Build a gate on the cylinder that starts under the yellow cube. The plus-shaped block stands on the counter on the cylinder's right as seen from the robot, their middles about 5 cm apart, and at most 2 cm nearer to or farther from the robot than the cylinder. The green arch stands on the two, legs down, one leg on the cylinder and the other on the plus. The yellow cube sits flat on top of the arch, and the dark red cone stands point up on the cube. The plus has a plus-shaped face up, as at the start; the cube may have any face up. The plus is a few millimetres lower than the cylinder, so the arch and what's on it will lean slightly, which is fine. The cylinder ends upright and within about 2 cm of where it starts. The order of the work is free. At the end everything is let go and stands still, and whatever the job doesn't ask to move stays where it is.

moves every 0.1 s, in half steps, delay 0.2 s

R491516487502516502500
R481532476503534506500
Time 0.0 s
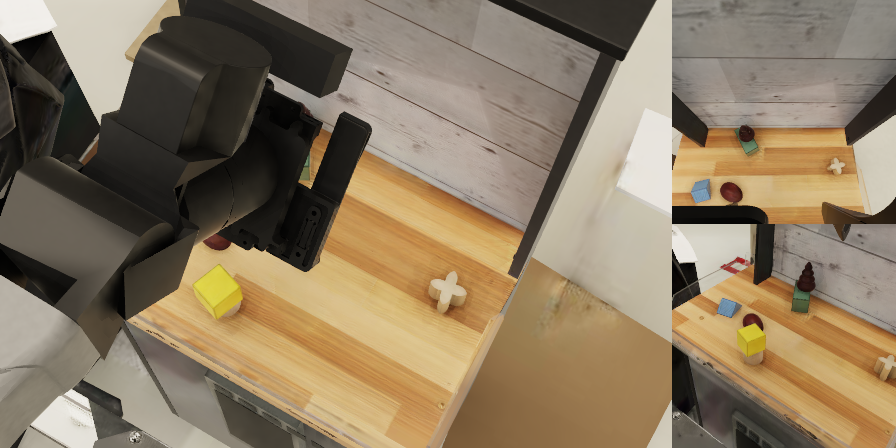C566 R489659328538568563586498449074

R452576462494544515485
R431626456481550526485
R425658455470544529495
R427670449464540528500
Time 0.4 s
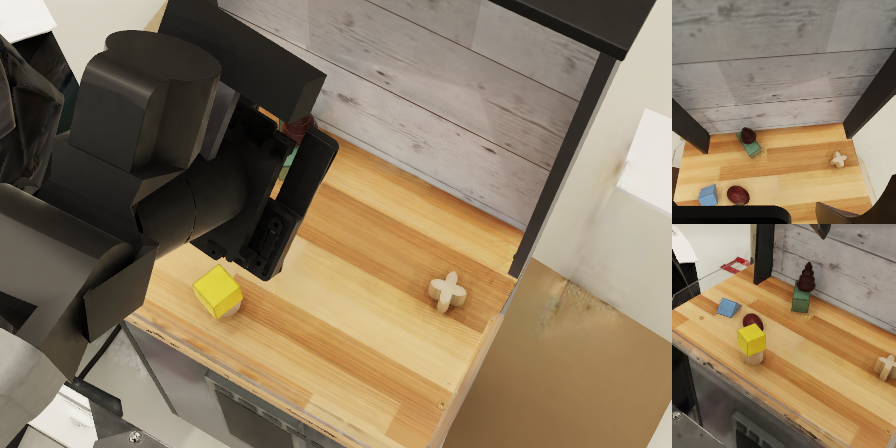C566 R484660326544566561580502440058

R455646454469532521500
R476624463476524513500
R491586473483516506500
R493558477487510505500
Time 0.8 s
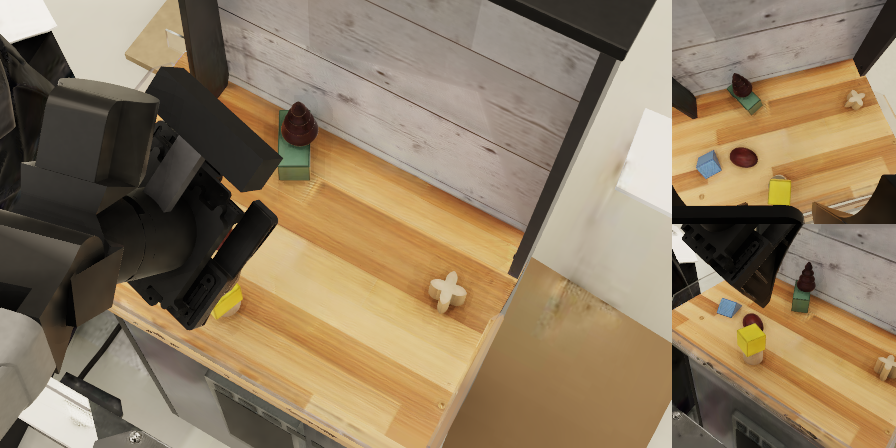C566 R473680322542578546570504429056

R494544479488506503500
R494542479488504503500
R494542479486502502500
R494542479486502502500
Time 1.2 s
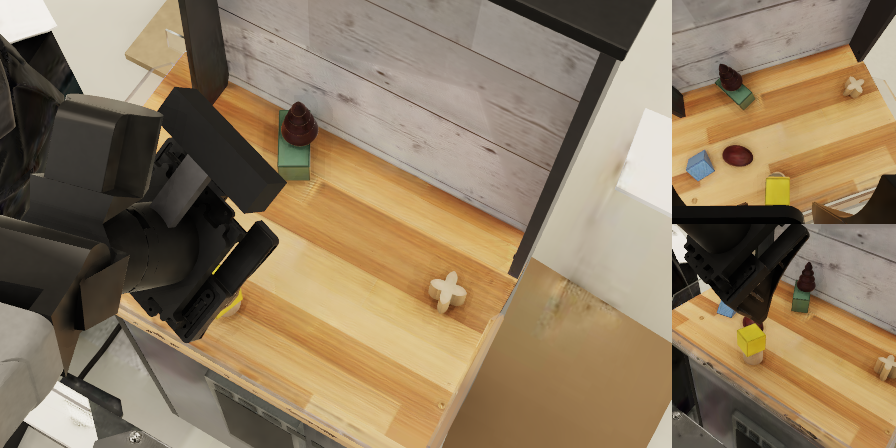C566 R473684322543579544567504426056

R494534481488502503500
R497520488492502501500
R499508494
R498504496
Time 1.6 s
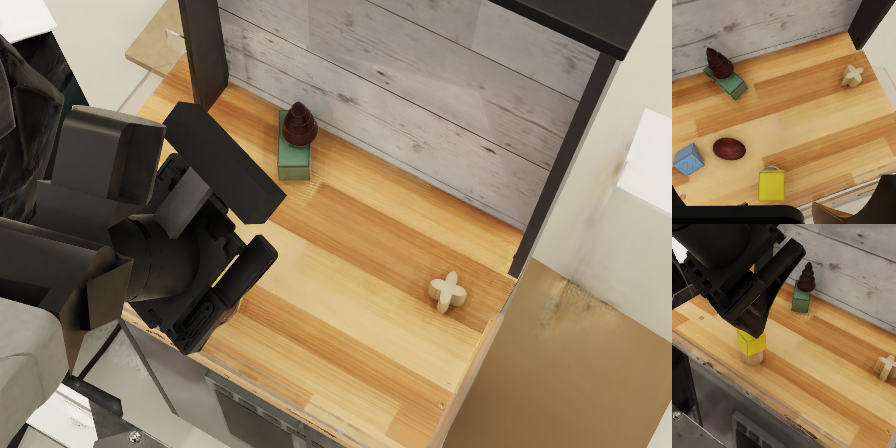C566 R472688320543581540566501425056

R498504496
R498502498
hold
hold
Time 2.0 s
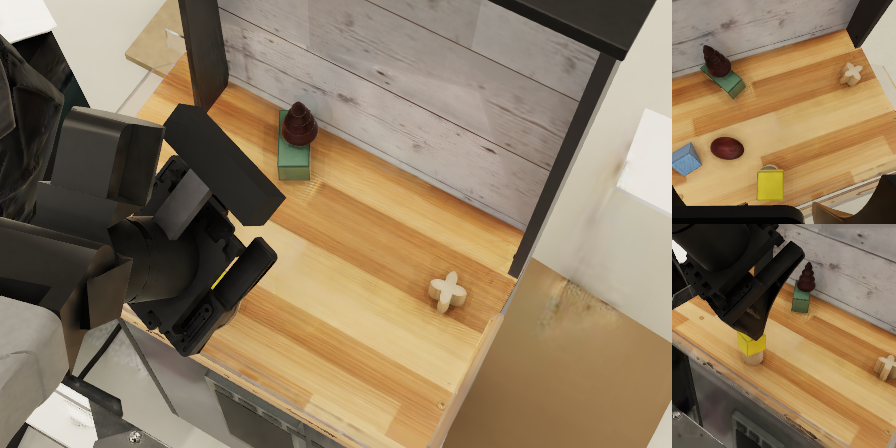C566 R472688319543581539566500425056

hold
hold
R503518512
R505536527
R506554531
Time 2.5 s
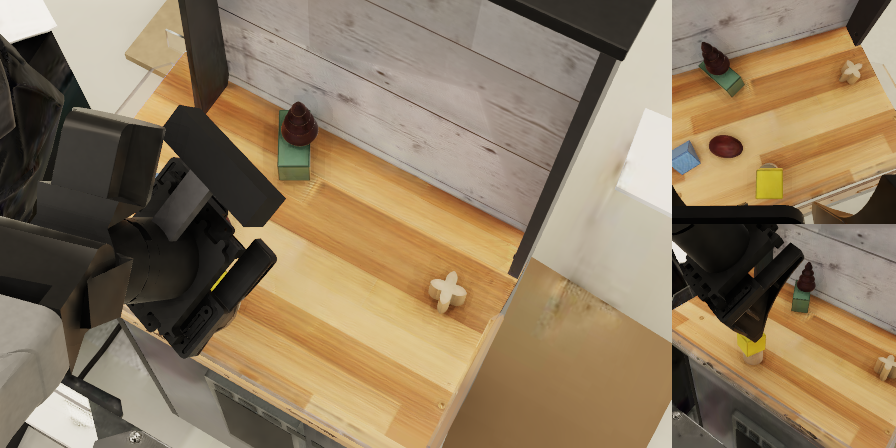C566 R472689319543582538566500425056

R505562525
R505550513
R503538506
R504518504
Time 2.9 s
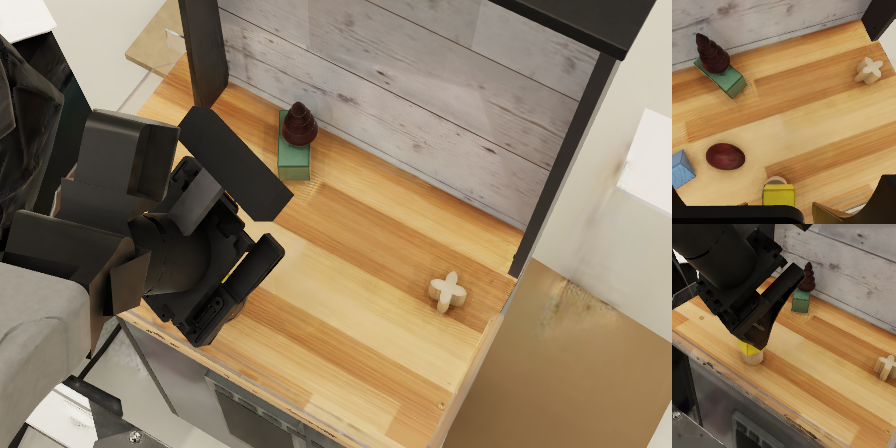C566 R473698324543582538566500425056

R504506504
R504500504
R503498506
R503498506
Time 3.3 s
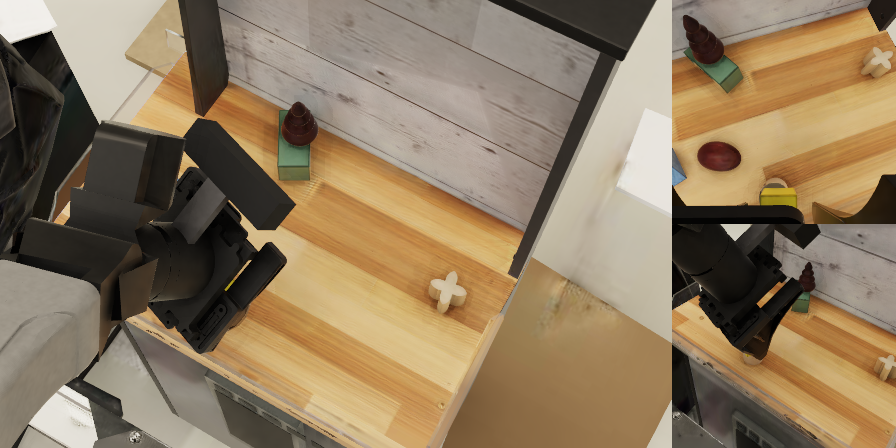C566 R473701324543582537566499425056

R503498506
R504498504
hold
hold
hold
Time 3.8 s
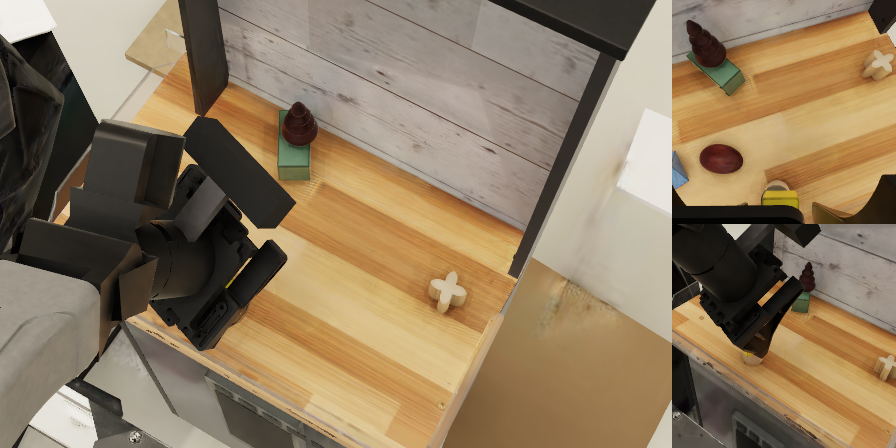C566 R473701324543582538566500425056

R500500500500500500460
R500500500500498500460
R500500500502498500475
R500500500500498500492
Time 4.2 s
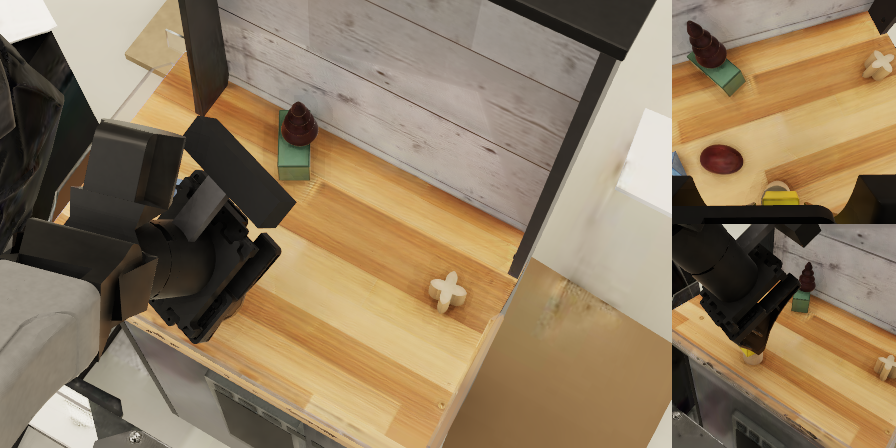C566 R473701324543582538566500425034

R498500498500498500492
R498500498500500500492
R501482506504498498490
R502462514510498497490
R507444513508496499490
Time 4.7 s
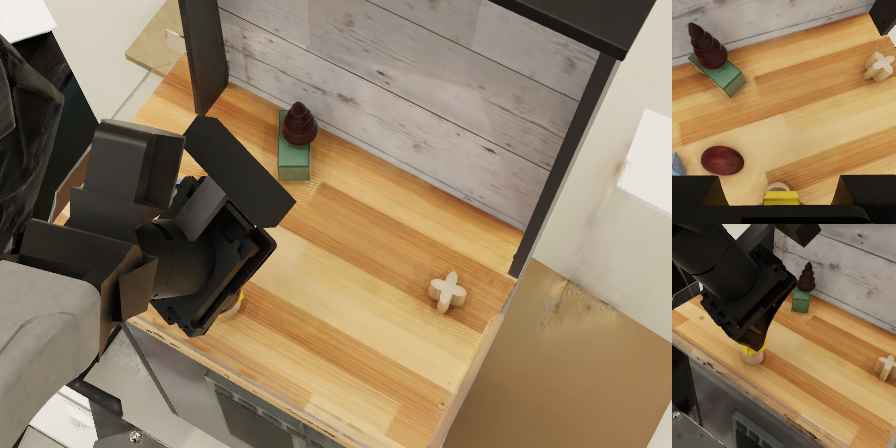C566 R473701325543581539566500425026

R511428511508494499490
R549432514510500499490
R587442514512508497490
R615458501508516497490
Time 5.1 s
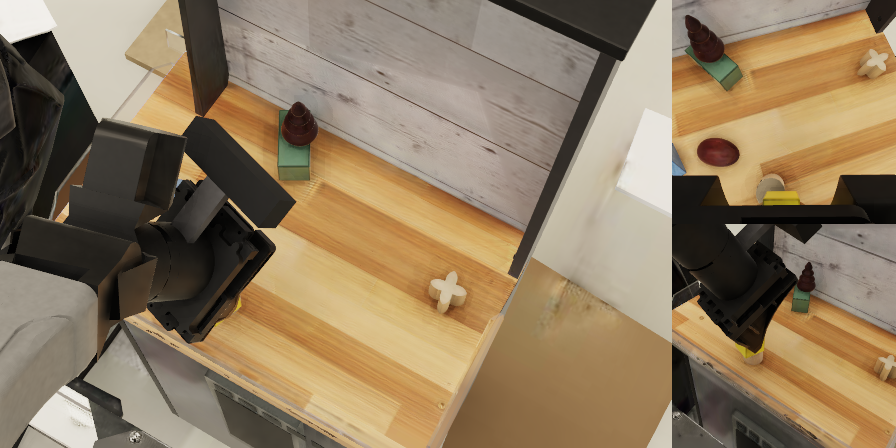C566 R475698323542583537567499426026

R625470499506518497490
R625486501506518497490
R623494502508520497490
R578526503506512499490
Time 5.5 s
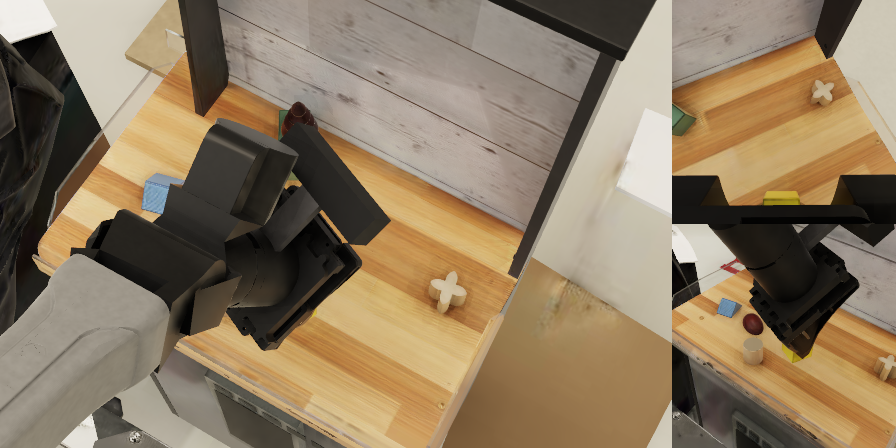C566 R495697319548582531555499417026

R538554504504504500490
R507556505
R491560495495498507490
R495538495497500506490
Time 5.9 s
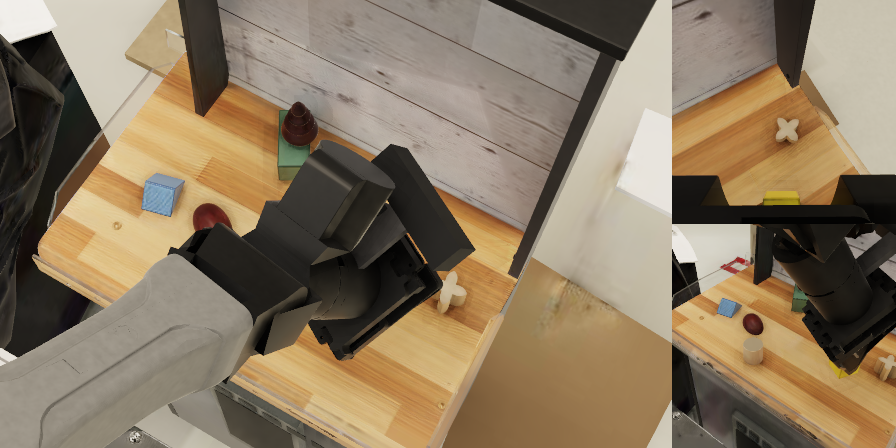C566 R505702319552580530549500413026

R500518502
R502506504
R500504504
R500504504
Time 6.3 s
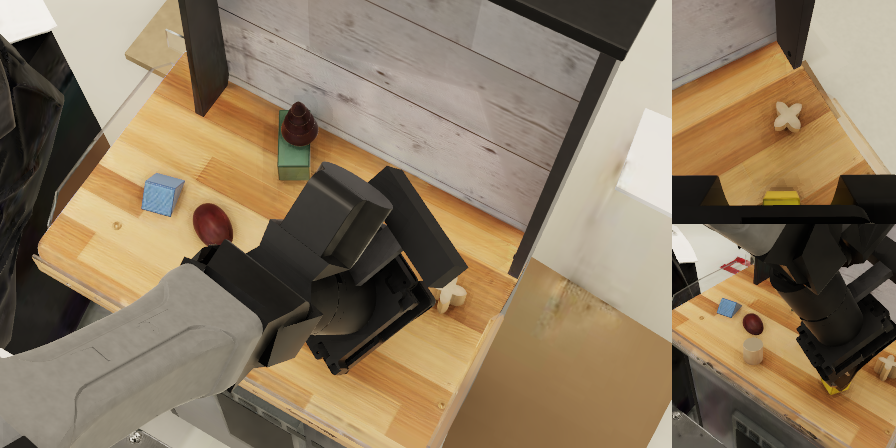C566 R504708318550582529550500413026

R500504502
R500504502
R500504504
hold
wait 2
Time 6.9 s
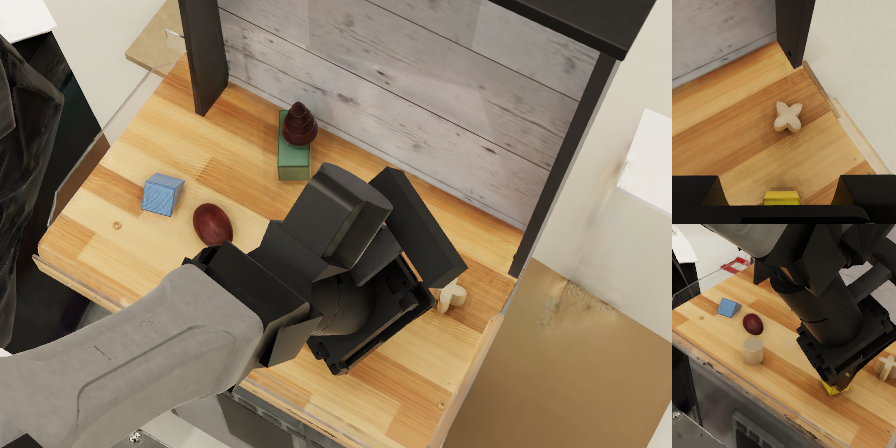C566 R504708318550582528550500413026

hold
hold
R502498500500500500525
R502498500500500500525
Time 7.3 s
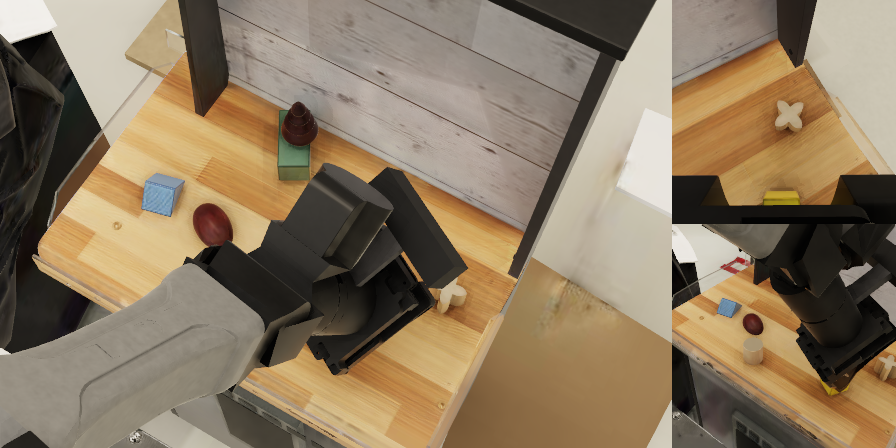C566 R504709318550582529550500414026

R502498500500500500518
R502496500
R509476509504500496500
R514454516509500493500
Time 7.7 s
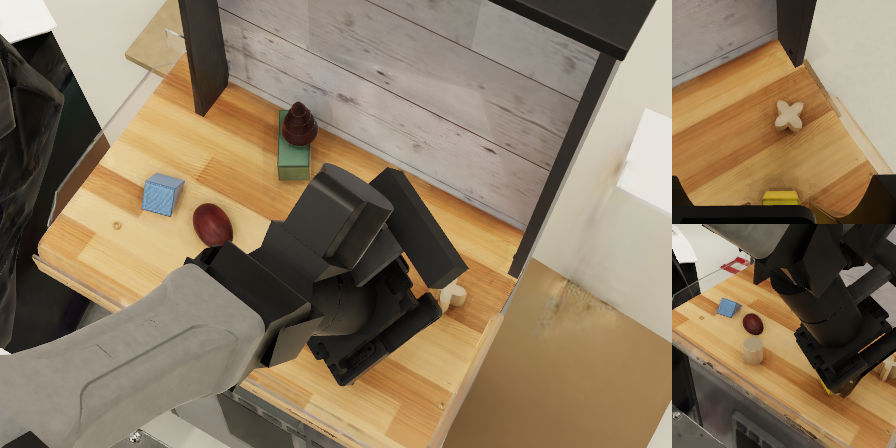C566 R504709318550582529550500414050

R516430514507502491500
R519406512507502489500
R536372516515506478500
R550352520520508466500
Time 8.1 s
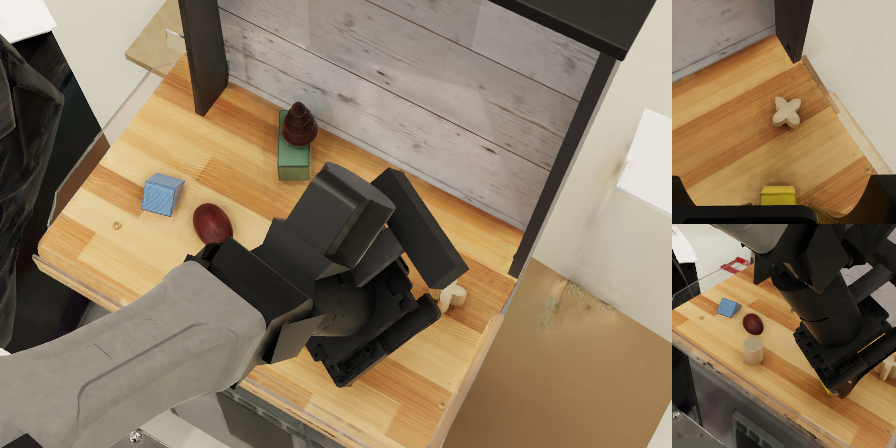C566 R503707317548583527550499413049

R574400519521514460500
R591454515517518460500
R572504502507516471500
R538546486496510485500
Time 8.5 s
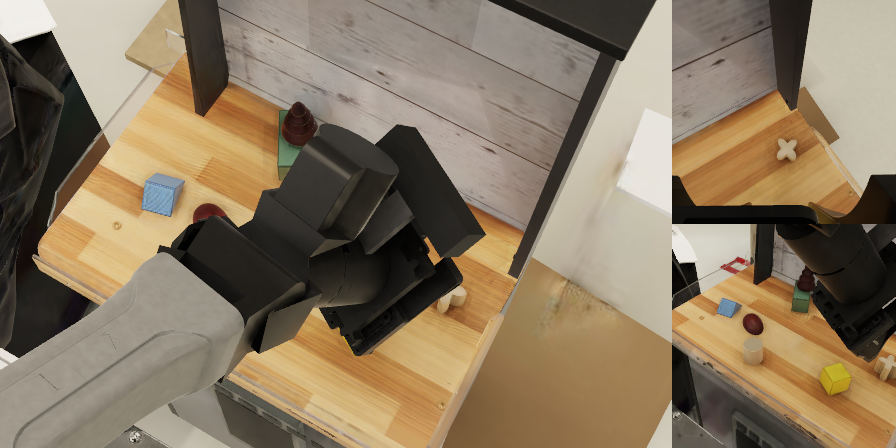C566 R511691322561571535547503412049

R509552477488506497500
R501532478488504499500
R502508484492502497500
R503500488495502495500
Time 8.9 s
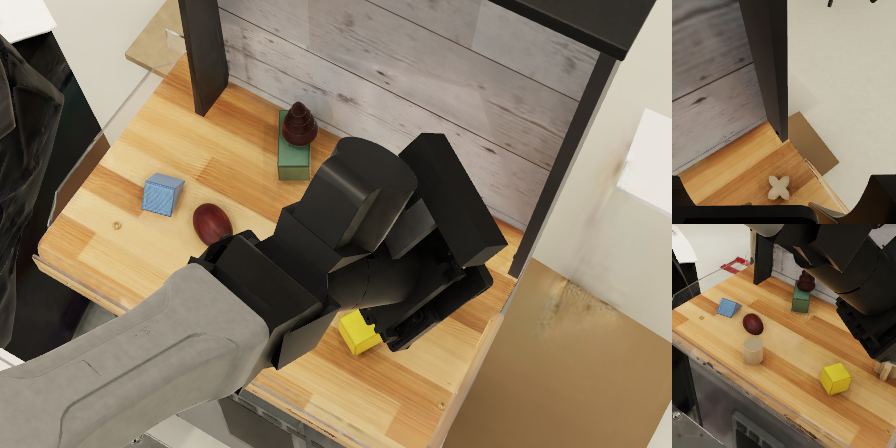C566 R518695323568565534543503410049

R503502488494502497500
R503502488494502497500
R501502490
R501502492
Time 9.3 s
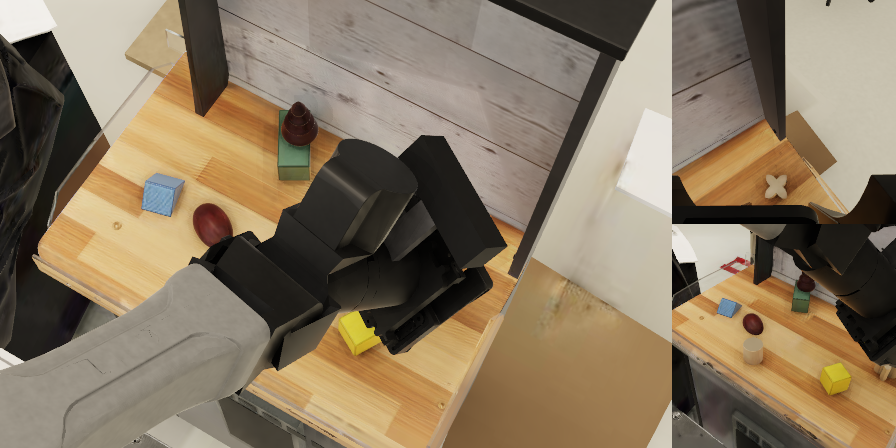C566 R519695323568565533543502410049

R501500494
R500500498
hold
hold
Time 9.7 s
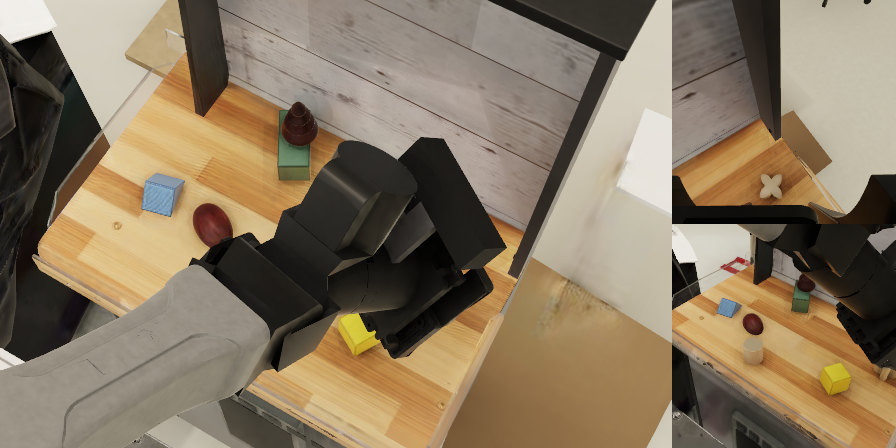C566 R519695322569565532542499409049

hold
R510502515502500498500
R523506529504500496500
R530524538
R533536542
R524542533502500498500
R516542522502500500500
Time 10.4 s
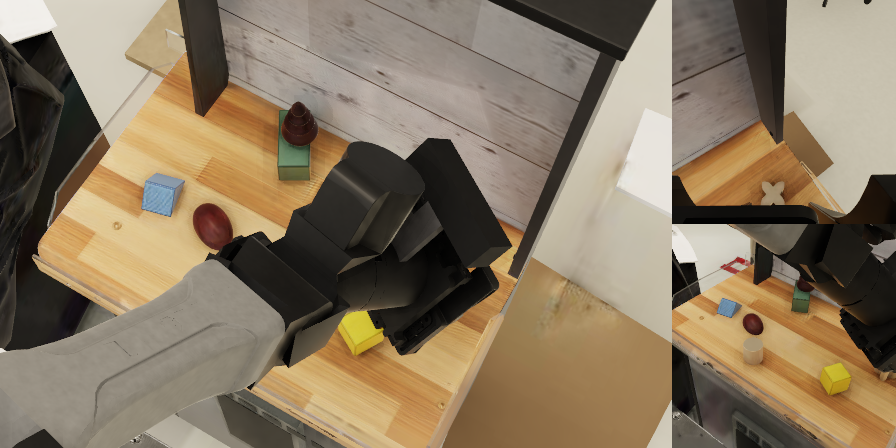C566 R521700324569565531542499409049

R512530518
R507526511
R503518506
R502512504
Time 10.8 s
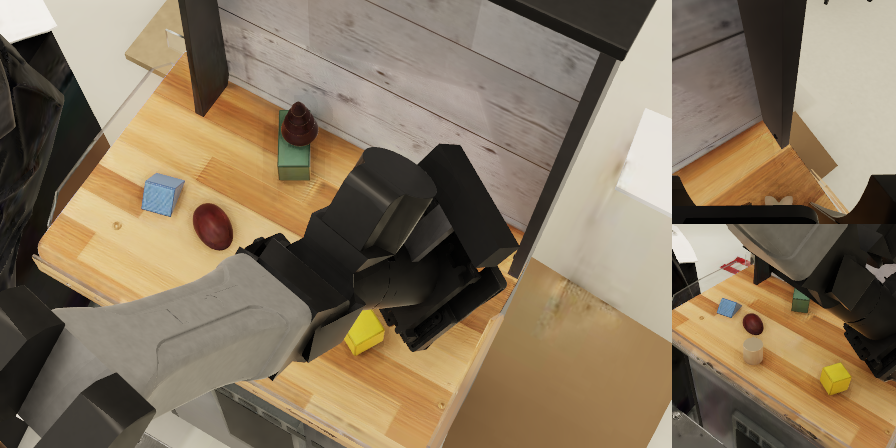C566 R524707327570565532542499409049

R500508504
R500508504
R500510502
R500508504
R498508502
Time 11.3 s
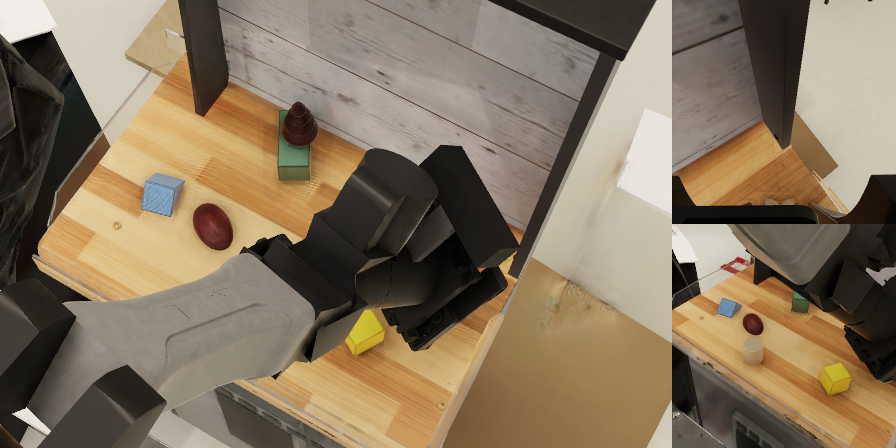C566 R524707327570564532542499409049

R500504502
hold
hold
hold
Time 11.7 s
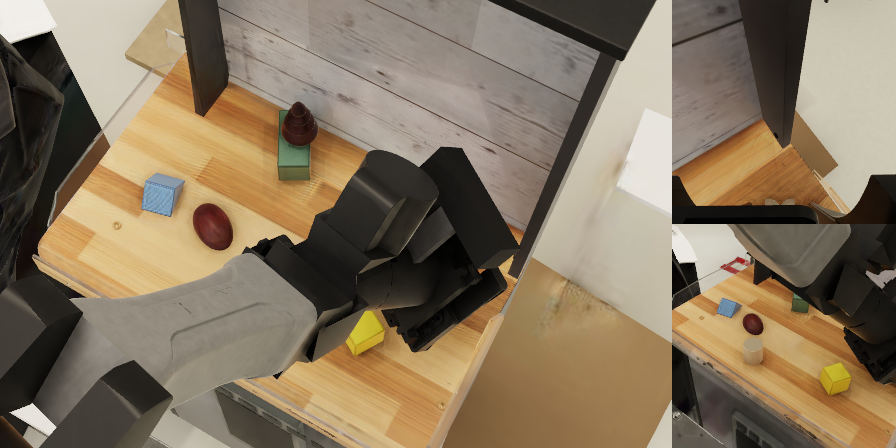C566 R524708327569565531542499409049

hold
R500500502500500500462
R500500502500500500462
R500500502500500500477
R500498502500500500491
R500498502500500500491
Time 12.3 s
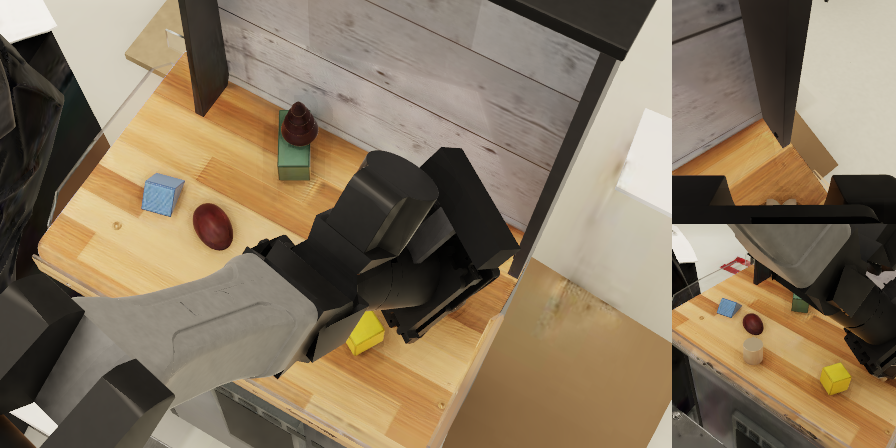C566 R524709327569565531542499409021

R500498502500500500491
R507476509504500496490
R512454518509500493490
R517430510509508491490
R520408504511516491490
R502384502518532488490
R487366505526548483490
R448384512532562484490
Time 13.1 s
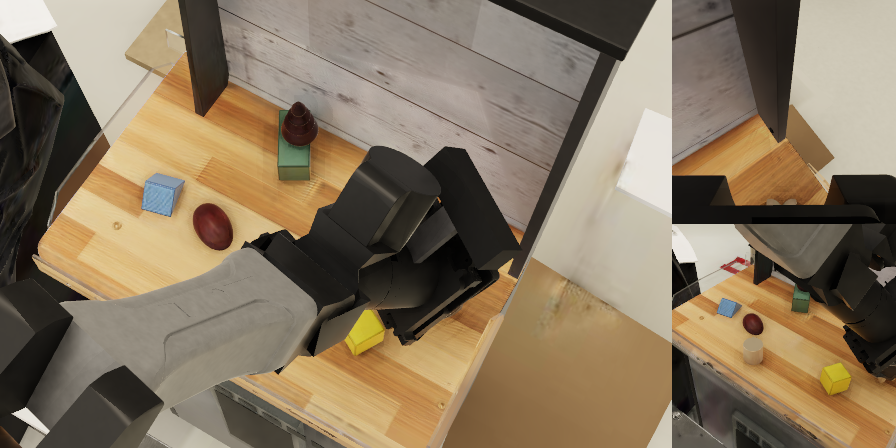C566 R523707325569568527538498408021

R417412520538572486490
R397448518533576490490
R393466518533580492490
R403470517524570487490
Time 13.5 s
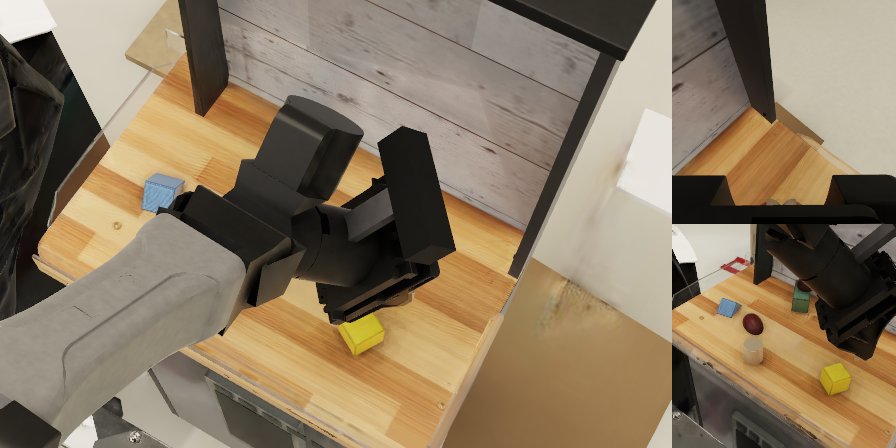C566 R506699323573568507511499401021

R409482520516558484490
R444516516514544484490
R474544515516532486490
R496542514516522488490
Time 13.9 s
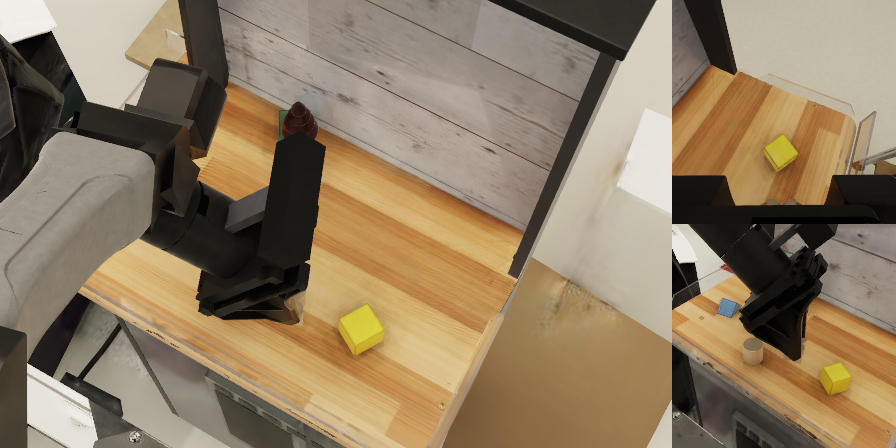C566 R489700320572567485487492401021

R503532506509512491490
R502520504507506493490
R500512500503502494490
R500504498
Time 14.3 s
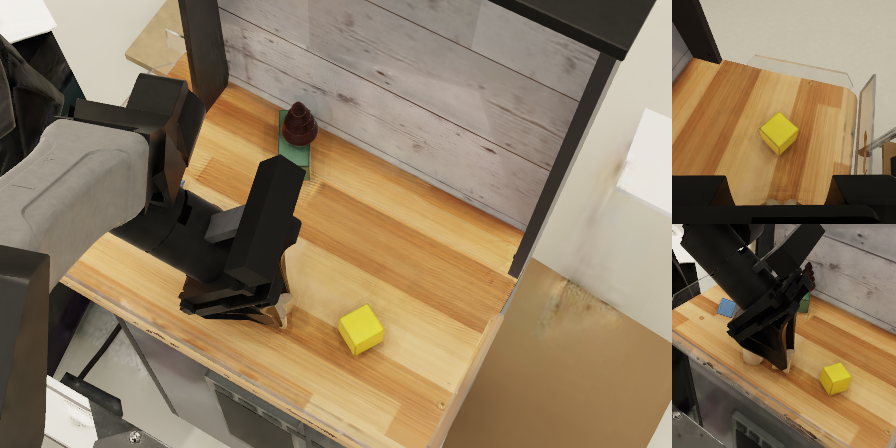C566 R487707322573566480474498403021

hold
hold
hold
R500498500498498496534
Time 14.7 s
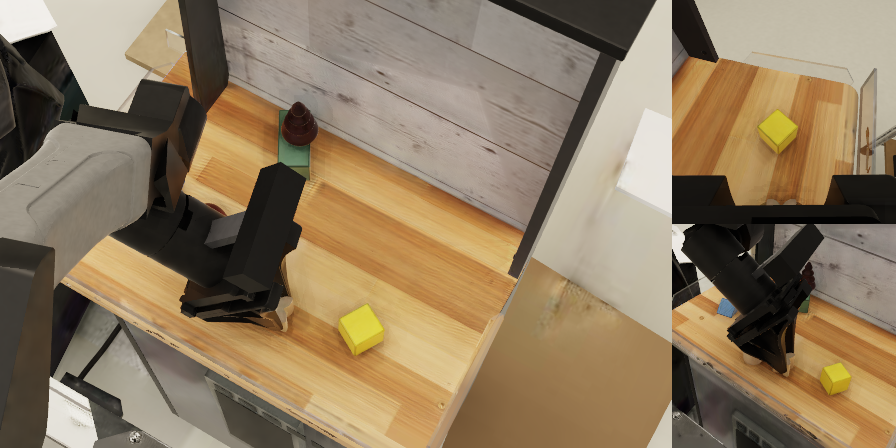C566 R487708322573565479474499404021

R500498500500498496534
R500498502500498498524
hold
R501478510504498498500
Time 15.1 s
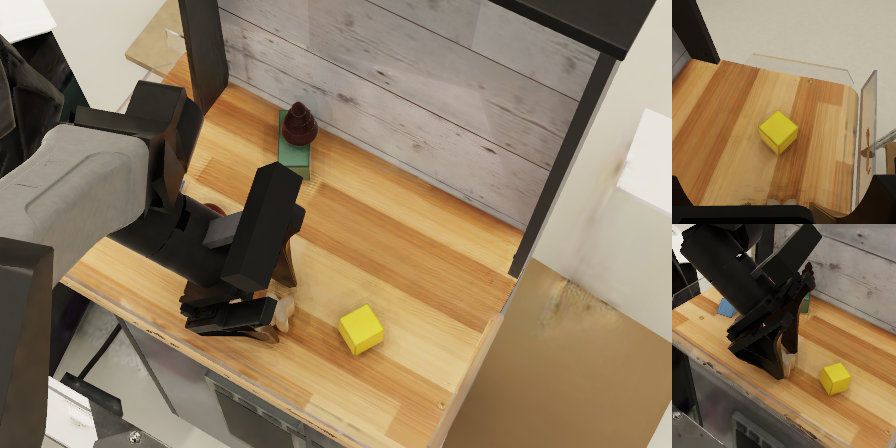C566 R487708322574564480474499403053

R502462520510498497500
R502434516506496499500
R502408514504494500500
R504368519500480502500
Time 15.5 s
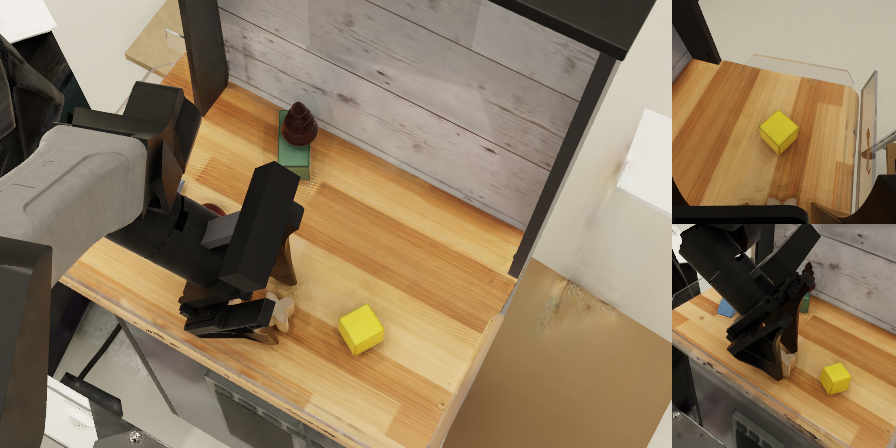C566 R487707321574564479475497403054

R502344518496464504500
R498360530496442502500
R495384540496422502500
R493422560494410501500
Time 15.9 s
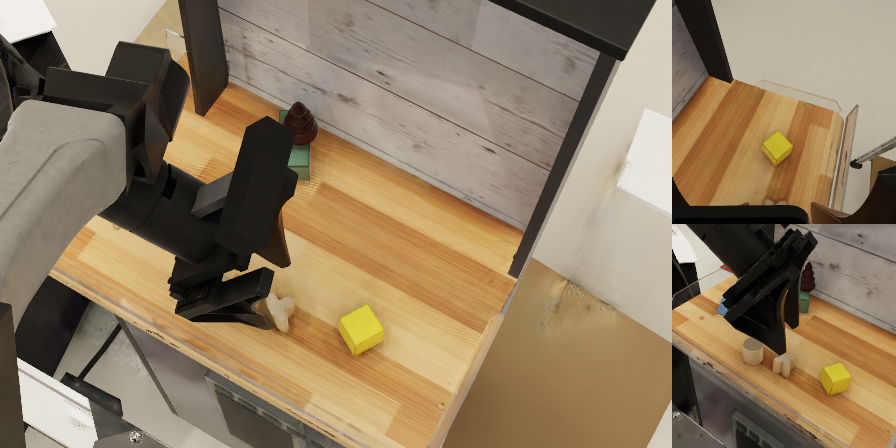C566 R487691321575564484484494401054

R491454563488402501500
R485488563482398498500
R481506560480394498500
R484512565480396496500
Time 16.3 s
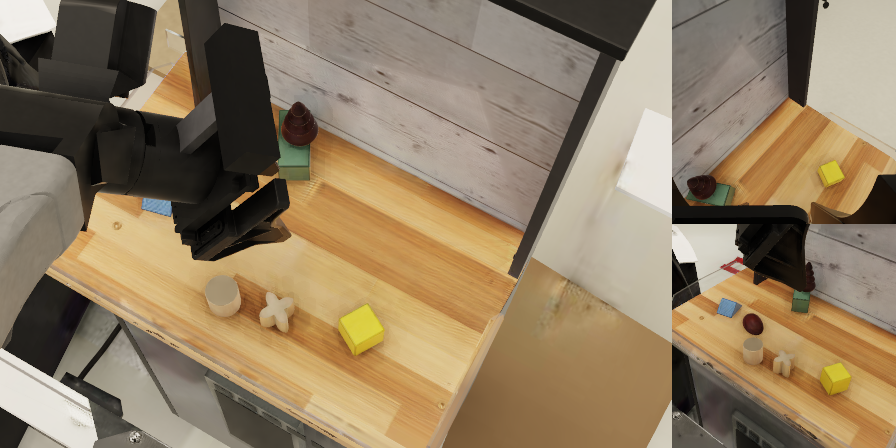C566 R487678336577560522524505403054

R488514569484396496500
R496502582493406493500
R507498591499416490500
R502530565495438493500
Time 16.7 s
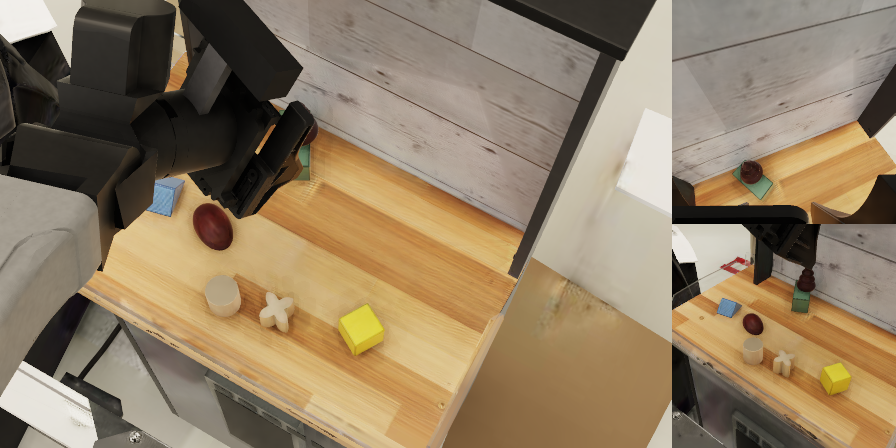C566 R486678348561558554565502424054

R500550538494454497500
R496532518496472500500
R496526502494482501500
R498514498496488502500
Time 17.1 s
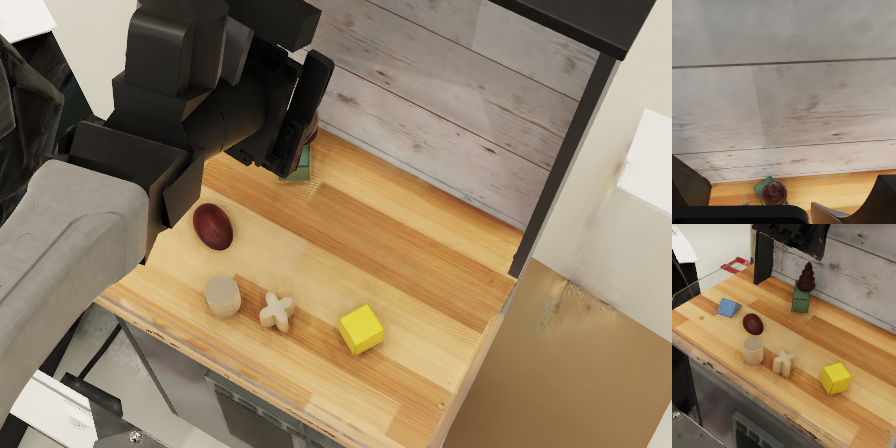C566 R488682358546556569583499445054

R500506498498492502500
R502506498498494502500
R504506496
R504506498
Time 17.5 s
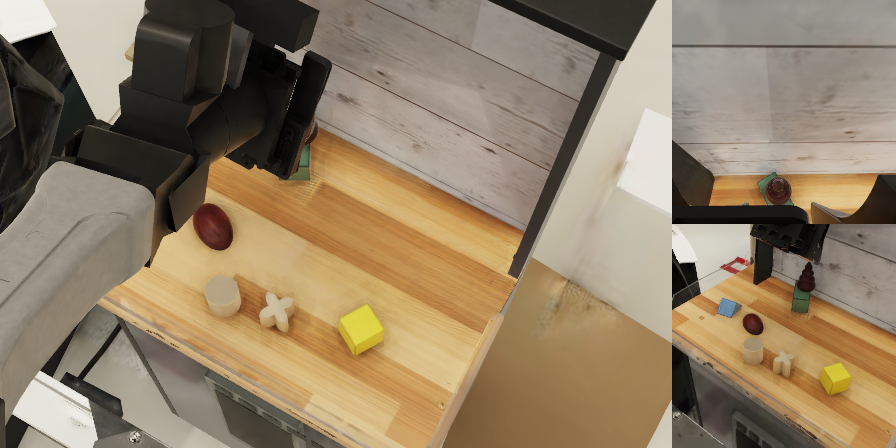C566 R487684358542557570586499449054

R502506498
R498504500
hold
hold
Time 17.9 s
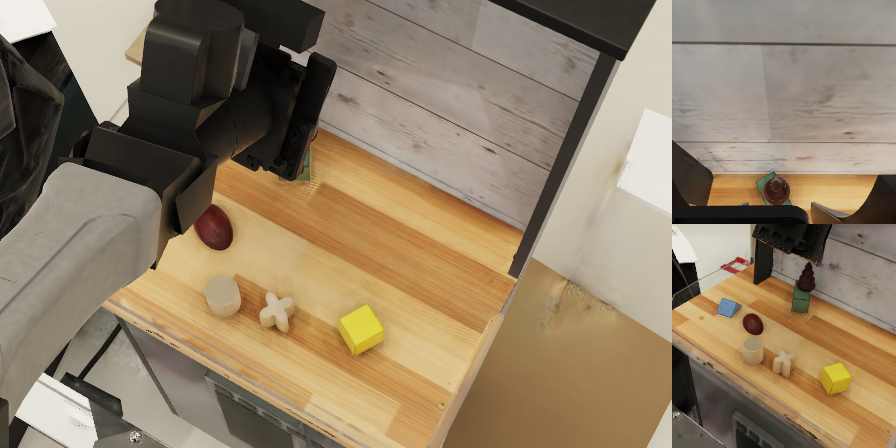C566 R487685358541558571587499450054

hold
R507500513506502499500
R511500525511502495500
R514502534515502496500
R514504532515502496500
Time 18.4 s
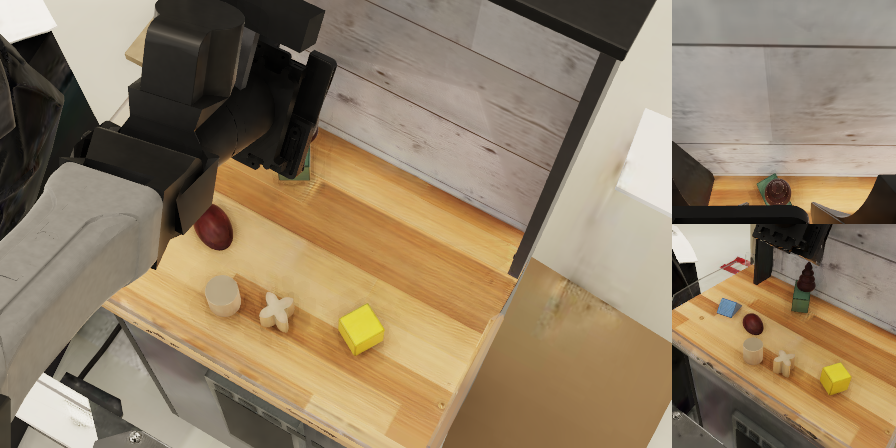C566 R488685360541556572587499451054

R511504523510502497500
R510504517506502497500
R507502509
R504500504
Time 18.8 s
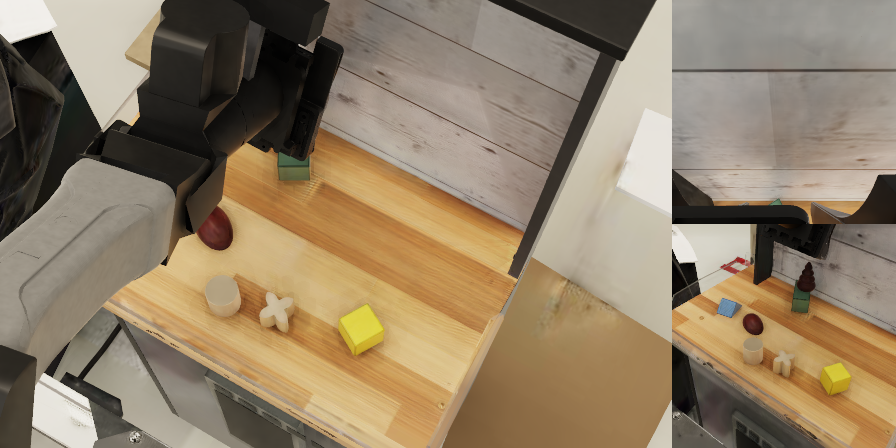C566 R489685365543549576587501451054

R504498500
R504496500
R504496502
R504496502
R502498500
R502498500
hold
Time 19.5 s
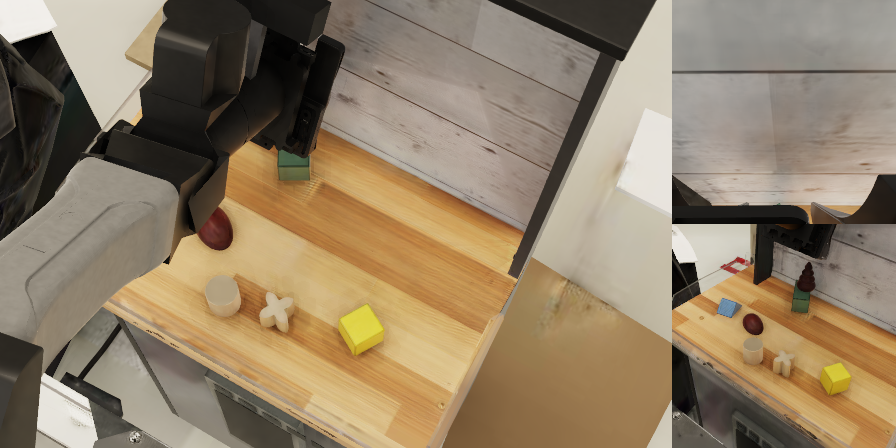C566 R490685366543548576587501451054

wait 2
R502516500496500502500
R502530500494500503500
R502544500489500505500
R500548500489500505500
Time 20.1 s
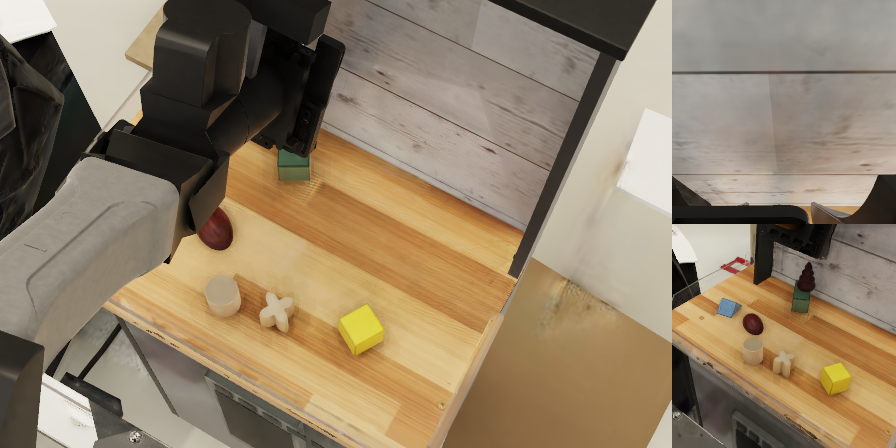C566 R490687366543549576587501451054

R500544502492500503500
R500542502492500503500
R500536502494500503500
R500532500494500503500
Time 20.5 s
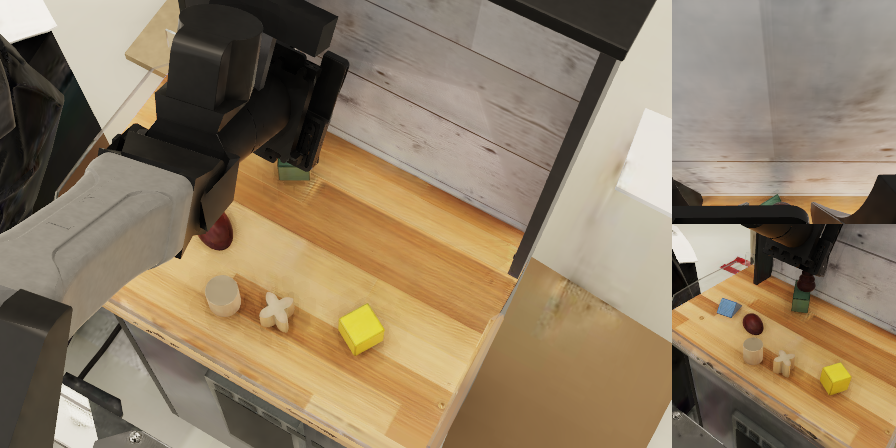C566 R490695366542555573587500450054

R500522502
R500516502
R500508500
R498506500
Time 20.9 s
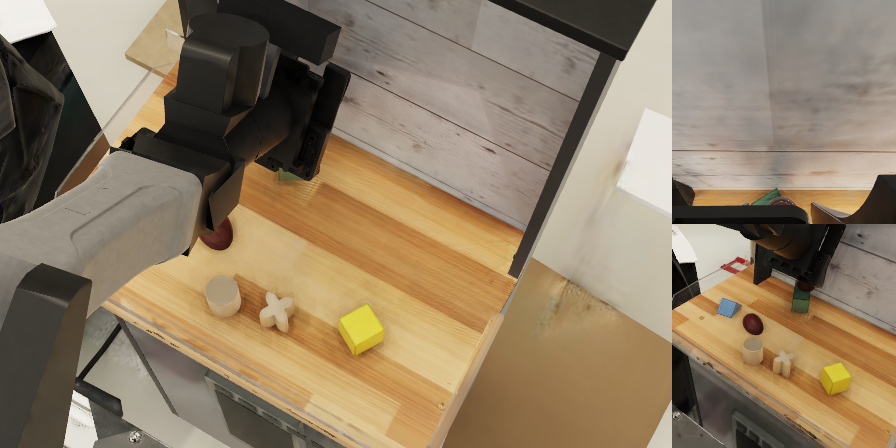C566 R490700366541557571587499450054

hold
hold
hold
R500502500498500502466
R500502500498500502466
